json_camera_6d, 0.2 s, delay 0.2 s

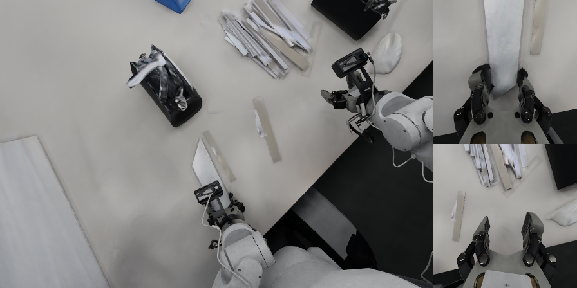R 318 -155 750, -30 -48 83, 87 -50 3, 73. L 15 173 829, -21 -30 93, 89 -46 5, 53. Camera 853, 0 -7 -100
{"right": {"position": [0.318, -0.155, 0.750], "rotation": [-0.396, -0.725, -0.563, 0.867, -0.497, 0.030], "gripper": 0.073}, "left": {"position": [0.015, 0.173, 0.829], "rotation": [-0.408, -0.839, -0.359, 0.889, -0.455, 0.055], "gripper": 0.053}}

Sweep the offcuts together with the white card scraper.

{"right": {"position": [0.318, -0.155, 0.750], "rotation": [-0.396, -0.726, -0.563, 0.867, -0.497, 0.030], "gripper": 0.072}, "left": {"position": [0.019, 0.170, 0.830], "rotation": [-0.404, -0.845, -0.351, 0.892, -0.448, 0.053], "gripper": 0.052}}
